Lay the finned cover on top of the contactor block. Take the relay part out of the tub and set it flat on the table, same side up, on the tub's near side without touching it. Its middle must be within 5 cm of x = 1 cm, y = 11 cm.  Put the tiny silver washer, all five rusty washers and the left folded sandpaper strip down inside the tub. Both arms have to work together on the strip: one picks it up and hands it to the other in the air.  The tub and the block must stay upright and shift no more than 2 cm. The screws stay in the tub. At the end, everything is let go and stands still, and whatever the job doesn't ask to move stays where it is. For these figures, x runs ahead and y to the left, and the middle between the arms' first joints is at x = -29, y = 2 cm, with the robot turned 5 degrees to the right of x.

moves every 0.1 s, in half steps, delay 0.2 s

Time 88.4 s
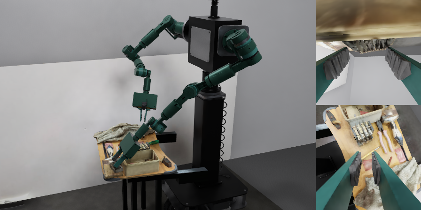C521 R475700717489588454401492508019e456618815 L439728637435573480528499404066e541627639

L502492501497500507500
L502482501496500516500
L508468501498506512511
L505448498497512507511
L501460496510528491506
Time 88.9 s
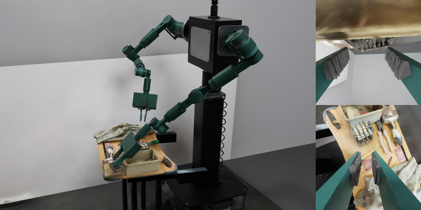C521 R475700717489588454401492508019e456618815 L440725638430569480526498403068e548634637

L497480497514546473500
L490484498516548474500e475496431
L486482508519546477500e458482424
L490498509514532486500e463482444
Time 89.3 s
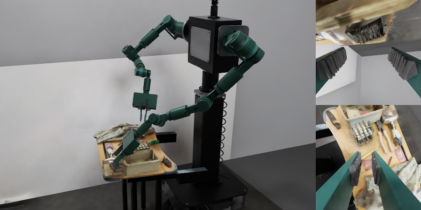C521 R475700717489588454401492508019e456618815 L441720636433574493509499400077e557641631

L493512506508512496500e476486472
L498512499
L500504500
hold
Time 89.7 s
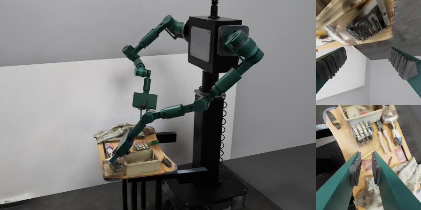C521 R475700717489588454401492508019e456618815 L438720635439579509492505400077e551638622

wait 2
L498510499502496501500
L494522500504494501500
L494528500503494503500
L494526500505496504500
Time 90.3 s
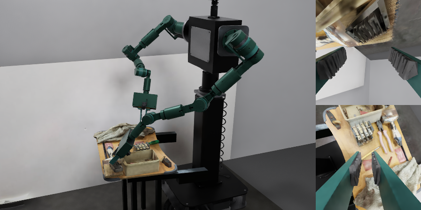C521 R475700717489588454401492508019e456618815 L438722635438578509494506400077e551638623

L497524501e482484504
L497518501
L497508501
hold
